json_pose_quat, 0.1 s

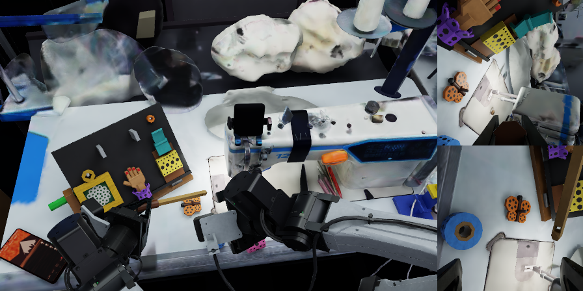R 213 60 131, 46 46 -76, 80 17 58, 76. L 241 216 157, 83 -39 -40, 34 -21 92, 17. Camera -95 109 820, 58 -7 -81, -13 -99 0
{"right": {"position": [0.213, 0.060, 0.131], "rotation": [0.057, 0.546, 0.764, 0.340], "gripper": 0.076}, "left": {"position": [0.241, 0.216, 0.157], "rotation": [0.456, 0.716, 0.433, 0.303], "gripper": 0.017}}

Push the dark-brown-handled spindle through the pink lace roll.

{"right": {"position": [0.200, 0.032, 0.110], "rotation": [0.028, 0.586, 0.784, 0.200]}, "left": {"rotation": [0.455, 0.716, 0.434, 0.303], "gripper": 0.002}}
